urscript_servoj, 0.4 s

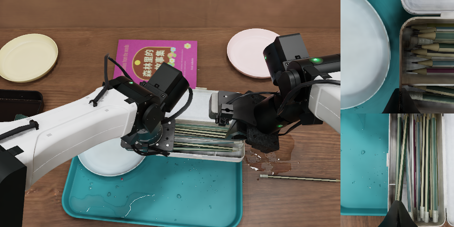R joints 12 93 70 -57 -29 -73, 295 -103 157, 4 50 -87, 100 -5 2, 0. L joints -35 103 70 -47 -8 -31, 312 61 91, 23 1 -97, -6 -100 -3, 2. Camera 1 -14 729, 52 5 -85, 4 -100 -4
servoj([0.2100, 1.6196, 1.2165, -1.0029, -0.4987, -1.2734]) # right
rq_move(255) # right
servoj([-0.6144, 1.7942, 1.2256, -0.8158, -0.1455, -0.5351]) # left
rq_move(249) # left

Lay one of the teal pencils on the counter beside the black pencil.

servoj([0.2037, 1.6218, 1.1916, -0.9964, -0.5128, -1.2677]) # right
rq_move(255) # left
